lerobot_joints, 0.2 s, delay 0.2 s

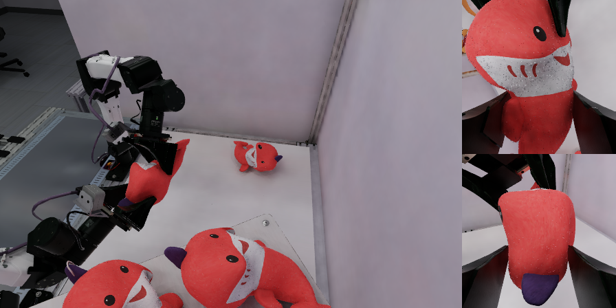R joints 34 74 29 63 -29 8, 269 -18 265, 42 87 26, 90 -44 1, 74. L joints -29 96 108 -78 38 99, 290 61 277, -1 -69 -72, -70 52 -49, 73. Camera 561 -398 807, -12 71 -69, 99 17 0
{"right_j1.pos": 34.2, "right_j2.pos": 74.0, "right_j3.pos": 28.5, "right_j4.pos": 63.2, "right_j5.pos": -28.6, "right_j6.pos": 7.9, "right_grip.pos": 82, "left_j1.pos": -28.6, "left_j2.pos": 95.8, "left_j3.pos": 108.5, "left_j4.pos": -78.5, "left_j5.pos": 37.6, "left_j6.pos": 98.5, "left_grip.pos": 80}

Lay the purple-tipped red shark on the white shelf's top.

{"right_j1.pos": 34.9, "right_j2.pos": 74.0, "right_j3.pos": 31.1, "right_j4.pos": 62.4, "right_j5.pos": -27.5, "right_j6.pos": 7.7, "right_grip.pos": 37, "left_j1.pos": -28.6, "left_j2.pos": 95.9, "left_j3.pos": 108.6, "left_j4.pos": -79.1, "left_j5.pos": 37.6, "left_j6.pos": 98.4, "left_grip.pos": 36}
